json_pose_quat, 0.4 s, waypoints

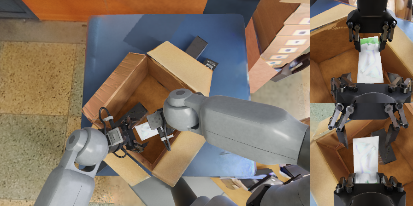R 388 -154 346, 6 16 -98, 94 -34 0, 50. L 413 -92 360, -17 -48 -86, -94 33 0, 89. Camera 357 -101 1138, 13 -12 -98, -68 -74 0
{"right": {"position": [0.388, -0.154, 0.346], "rotation": [0.049, -0.814, -0.574, -0.072], "gripper": 0.050}, "left": {"position": [0.413, -0.092, 0.360], "rotation": [0.214, 0.557, -0.787, 0.153], "gripper": 0.089}}

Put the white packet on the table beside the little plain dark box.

{"right": {"gripper": 0.007}, "left": {"position": [0.409, -0.098, 0.347], "rotation": [0.216, 0.557, -0.788, 0.150]}}
